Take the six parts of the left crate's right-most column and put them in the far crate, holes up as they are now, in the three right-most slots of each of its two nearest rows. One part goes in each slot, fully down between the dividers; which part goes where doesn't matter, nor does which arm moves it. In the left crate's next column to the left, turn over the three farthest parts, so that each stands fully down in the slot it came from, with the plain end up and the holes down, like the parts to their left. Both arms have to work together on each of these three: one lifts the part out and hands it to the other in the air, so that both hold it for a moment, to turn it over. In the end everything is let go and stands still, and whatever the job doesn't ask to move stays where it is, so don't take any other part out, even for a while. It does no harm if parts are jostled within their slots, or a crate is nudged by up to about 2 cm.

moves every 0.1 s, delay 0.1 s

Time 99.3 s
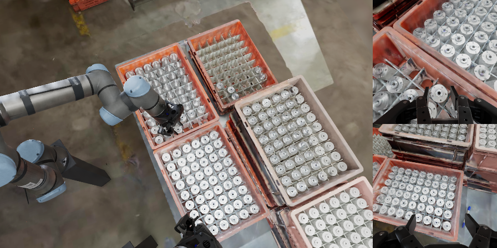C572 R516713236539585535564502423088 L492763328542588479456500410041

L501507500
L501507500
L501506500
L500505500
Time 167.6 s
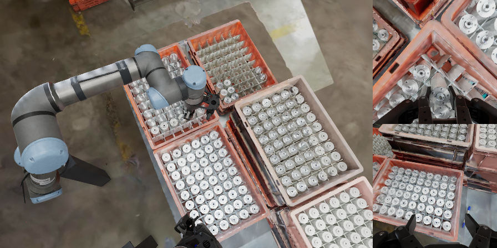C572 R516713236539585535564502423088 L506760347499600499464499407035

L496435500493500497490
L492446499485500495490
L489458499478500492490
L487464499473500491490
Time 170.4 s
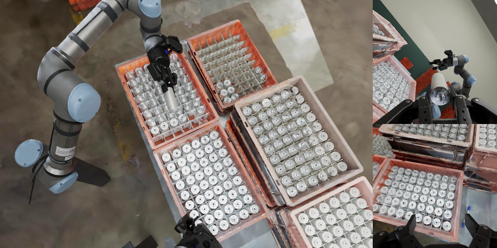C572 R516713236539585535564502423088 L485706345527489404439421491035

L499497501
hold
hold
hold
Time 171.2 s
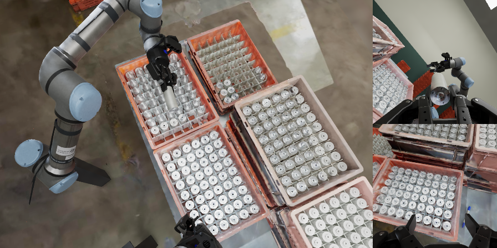C572 R516713236539585535564502423088 L484705345528486405438422494035

R501498530512507507500
R501497543517509510500
R501496554522511513500
R501494564526513516500
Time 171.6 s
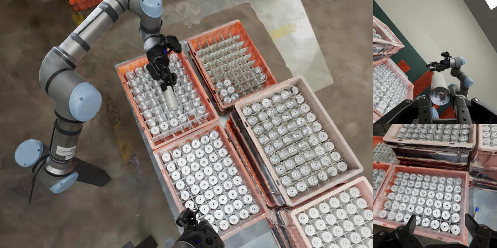C572 R516712242537584540560512421088 L484705345528486405438422494035

R500492572529514519500
R499490578532515523500
R497488582534515526500
R495486584535514530500
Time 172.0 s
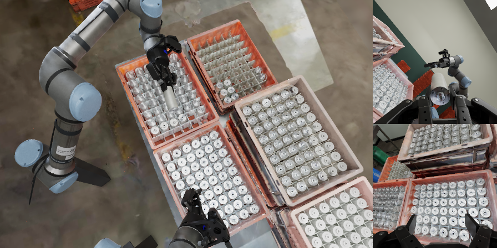C572 R516710259530577556546539421088 L484705345528486405438422494035

R492485584535513532500
R489483582535511535500
R486483577534509537500
R483483571532507538500
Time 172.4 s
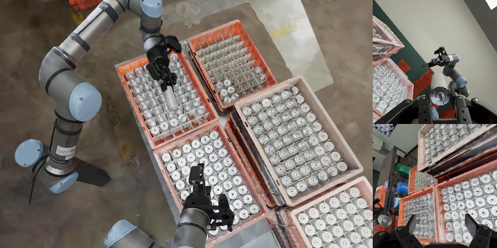C572 R514706279519564574523571433088 L484705345528486405438422494035

R481483564530504539500
R478485556528501539500
R476487548525498539500
R474489539522496538500
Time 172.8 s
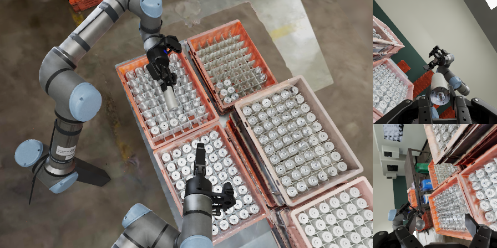C572 R510702296505546589495589454088 L484705345528486405438422494035

R472492531519494536500
R472495523516492534500
R472498516514491531500
R474500511511491527500
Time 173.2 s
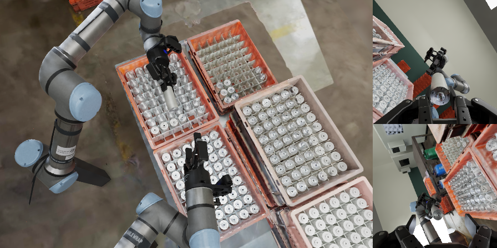C572 R503699304489529595469590469088 L484705345528486405438422494035

R476502506509491523500
R479503503506492520500
R483504501504493515500
R488504500503495511500
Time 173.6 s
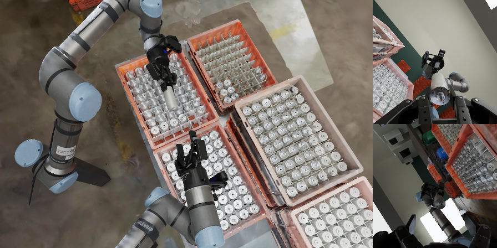C572 R497699306477518596453584473088 L484705345528486405438422493035

R492503500502497507500
R496502500501498504500
R498502500
hold
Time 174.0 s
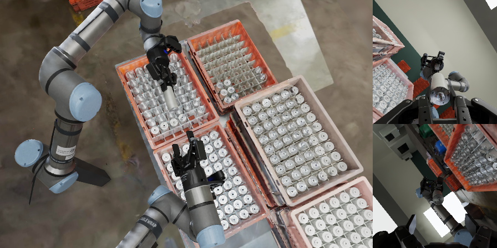C572 R495700306473514595448581473088 L484705345528486405438422493035

hold
hold
hold
R497504525
R485511571
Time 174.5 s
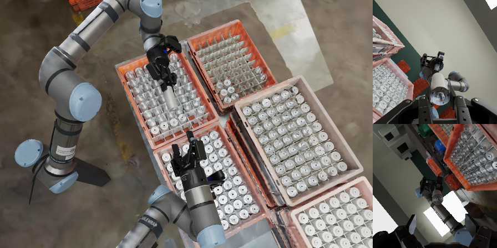C572 R495700306472514595447581473088 L484705345528486405438422493035

R476514594
R477512584
R481508560
R488505535
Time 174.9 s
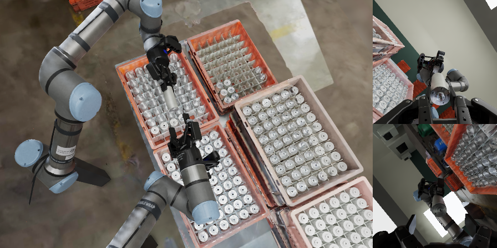C572 R491703324472514595447580472088 L484705345528486405438422493035

R493502517
R497500508
R498499504
R499499502
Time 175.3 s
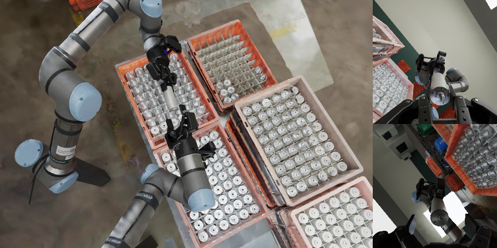C572 R489704330472514595447580473088 L484705345528486405438422493035

R499499502
hold
hold
hold
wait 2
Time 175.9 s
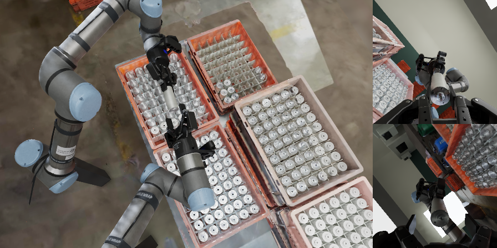C572 R489704330472514595447580473088 L484705345528486405438422493035

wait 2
R500500499500500500460
R500500499500500500460
R500500499500500500460
hold
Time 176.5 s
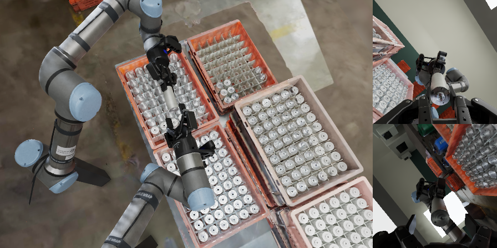C572 R489704330472514595447581473084 L484705345528486405438422493035

R500500499500500500460
R500500499500500500460
R500500499500500500460
R500500499500500500460
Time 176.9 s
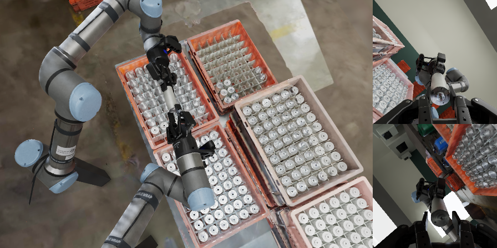C572 R489704330472514595447580473046 L484705345528486405438422493035

R500499500500500500460
R501500500500500500466
R501500500500500500466
R501500500500500500466
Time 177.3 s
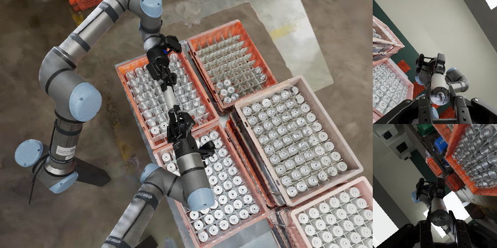C572 R489704330472514595447580473035 L484705345528486405438422494035

hold
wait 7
L500500501500500500527
L500500501500500500527
L500500501500500500527
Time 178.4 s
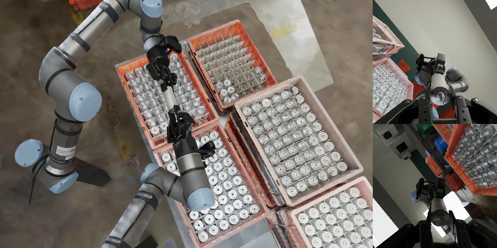C572 R489704330472514595447580473035 L484705345528486405438422494035

L500500501500500500528
L498501506500500500520
L497502510
L496503515
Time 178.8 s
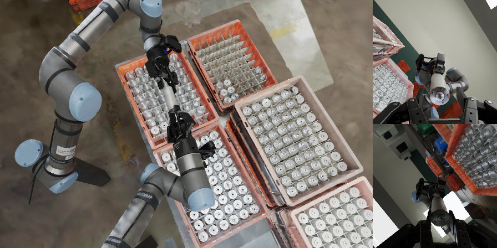C572 R489704330472514595447580473035 L484705345528486405438422493062

L495504519
R502505503495500499490 L494505521500500501500
R504510505489500497490 L493505522499500502500
R506515507485500496490 L493505522
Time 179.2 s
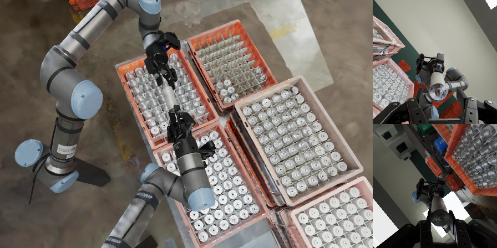C572 R489705330472515595447580472035 L483706349528486405438422493062

R507516508482500494490 L493505522499501503500
R507518509480500494490 L493505522499501503500
R507519509479500494490 L493505522499501503500
R507520508479500494490 L493505522499501503500
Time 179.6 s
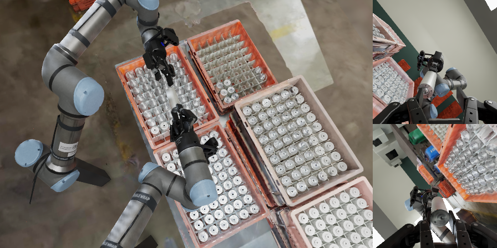C572 R491709333473530592450577460035 L481707354528486405440421494062

R507520508478500493490 L493505522499500503500
R507520508478500493490 L493505522499500503500
R507520508478499493490 L492505522499500503500
R507520508478499493490 L492505522499500503500
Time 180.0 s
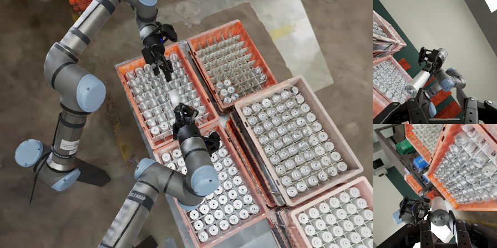C572 R493714335476547585454571447035 L480707359528486405441419495062

R507520508479499494490 L492505522499501503500
R508520508479500494490 L493505522499501503500
R508521509478500494490 L493505522499501503500
R508521509478500494490 L495504517
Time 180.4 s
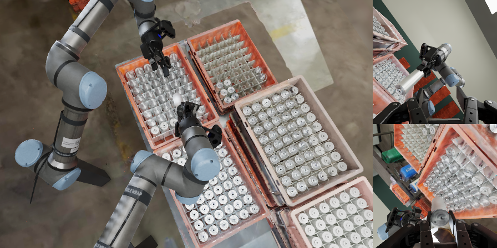C572 R495719337478563575458563435035 L478708365528486405443418495062

R508521509478500494490 L496503512
R508521509478499494490 L498502507
R508521508478499494490 L499502504
R508521508478499493490 L499502502
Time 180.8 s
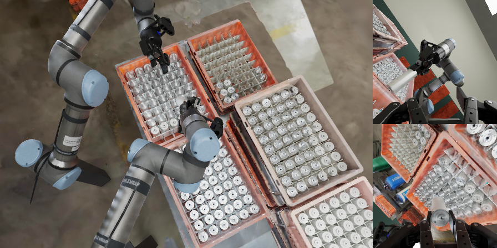C572 R498724339482577562461552424035 L477709368528486405445417496062

R508521508478500493490 L500502501
R508521509478500493490
R508521509478500493490
R508521509478500494490
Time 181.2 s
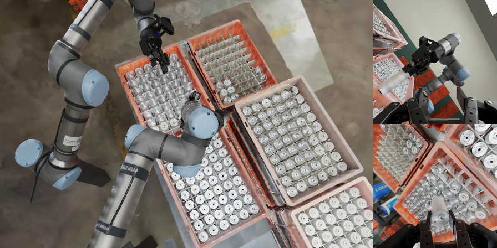C572 R500729341487588546464539416035 L476709368528486405445417496062

R508520508479500494490
R505516506484499495490
R505515506485499496490
R505514506485499496490
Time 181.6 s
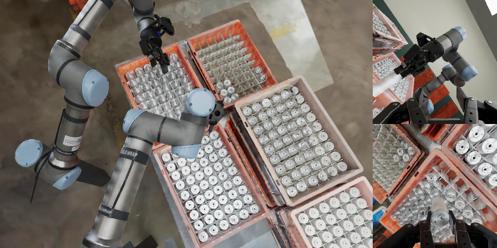C572 R502734343491595531465526410035 L477709368528486405445417496062

R505513506486500496490
R505512506486500496490
R504512505487500496490
R504511505488500496490
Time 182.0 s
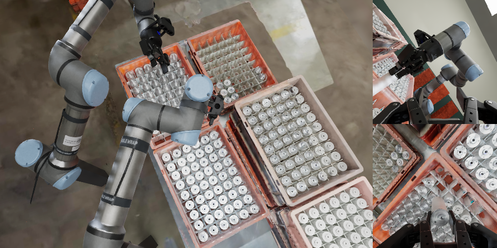C572 R504737344494598520466517407035 L477709368528486405445417496062

R503510504489500497490
R503510504490500497490
R503509504491500497490
R502508504492500498490
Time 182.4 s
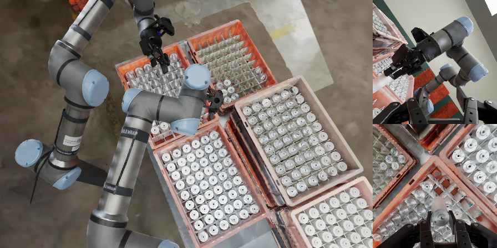C572 R505739345497599510467509406035 L477709368528486405445417496062

R502508504492500498490
R502507503493500498490
R502507503493500498490
R501505502495500498490
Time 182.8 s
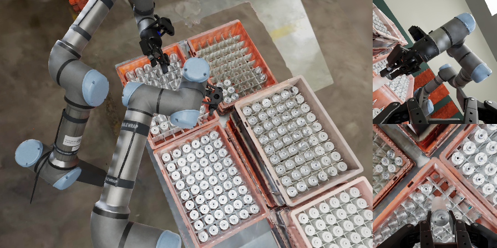C572 R505741346499600504467503406035 L477709368528486405445417496062

R500505502496500499490
R500505501
R499505501
R499505501
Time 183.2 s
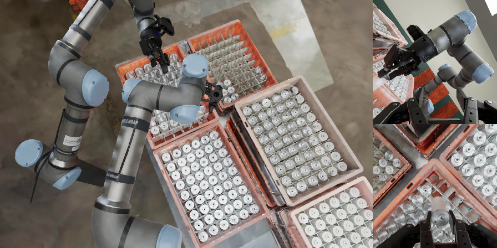C572 R506742346500600500467500406035 L477709368528486405445417496062

R499505501
R499505501
R499505501
R499506500
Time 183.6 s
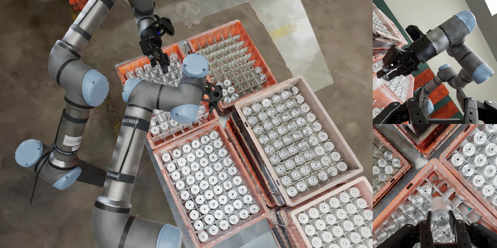C572 R506743347500600500467500406035 L477709368528486405445417496062

R499506500
R499506500
R499505500
R499504500
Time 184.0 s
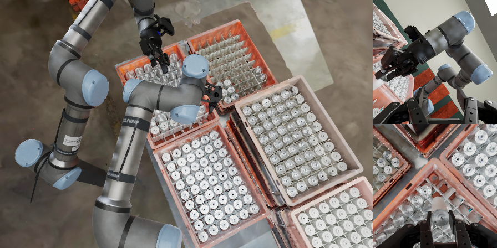C572 R506744347500600500467500406035 L477709368528486405445417496062

R499503500
R499502500
hold
hold
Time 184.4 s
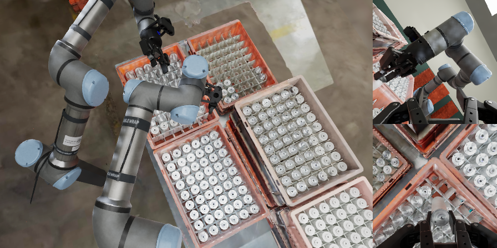C572 R506745347500600499467499406035 L477709368528486405445417496062

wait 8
R500504501
R500508502499500499490
R500508502
R500511502
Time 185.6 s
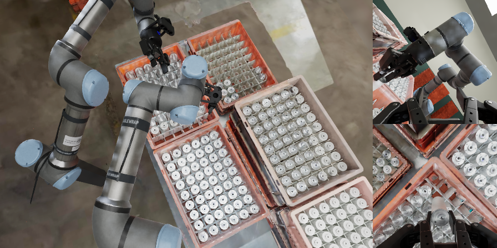C572 R506745347500600500467500406035 L477709368528486405445417496062

R500514503498499499490
R500514503
R500515502
R500516502
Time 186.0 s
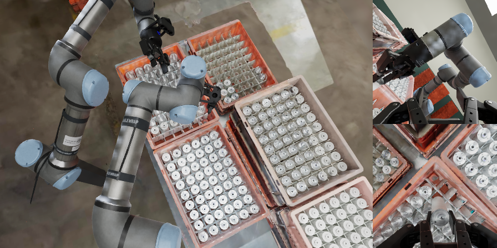C572 R506747347501600499467499406035 L477709368528486405445417496062

R500517501
R500518501
R500519500
R500518500
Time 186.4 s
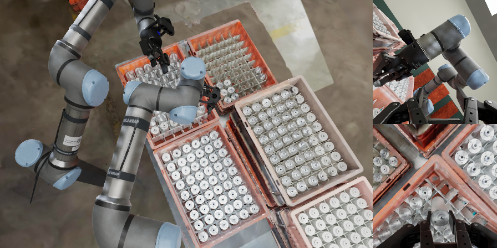C572 R506750347501600498467499406035 L477709368528486405445417496062

R500519500
R500518500
R500518500
R500518500
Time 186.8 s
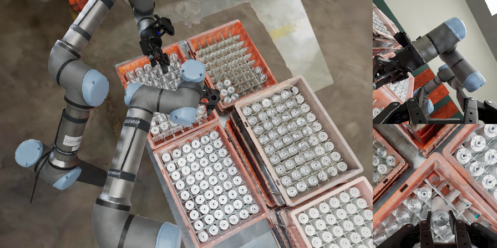C572 R506754347501600498467499405035 L477709368528486405445417496062

R501518500
R501518500
R501517500
R501517500
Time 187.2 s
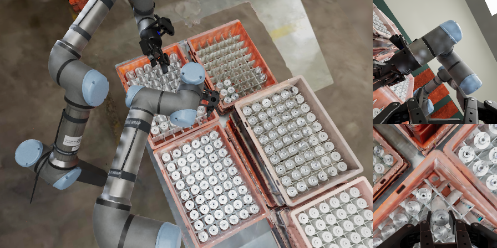C572 R506758347501600498467499405035 L477709368528486405445417496062

R501516500
R501515500
R501515500
R501514500
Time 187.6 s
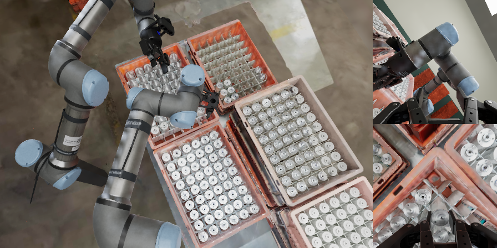C572 R506761347501600498467499405035 L477709368528486405445417496062

R501513500
R501512500
R500511500
R501510500
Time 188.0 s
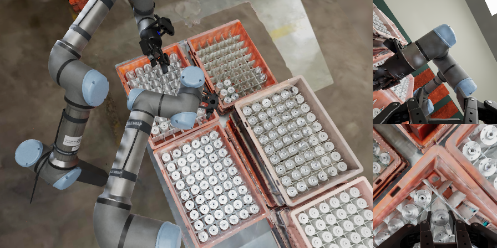C572 R506763347501600498467499405035 L477709368528486405445417496062

R500509500
R501509500
R501508500
R501508500
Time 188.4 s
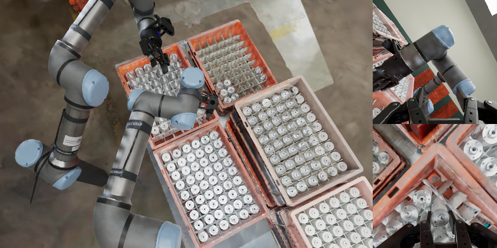C572 R506765347501600498467499405035 L477709368528486405445417496062

R501508500
R500508499
R500508499
R500508499
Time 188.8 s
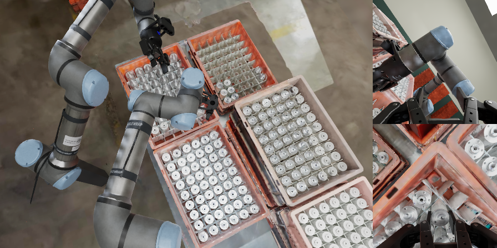C572 R506766347501600498467499405035 L477709368528486405445417496062

R501508500
R501507500
R501507500
R501508500
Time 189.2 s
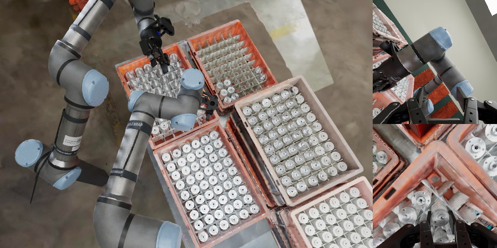C572 R506767347501600498467499405035 L477709368528486405445417496062

R501507500
R500506500
R500506499
R500500500
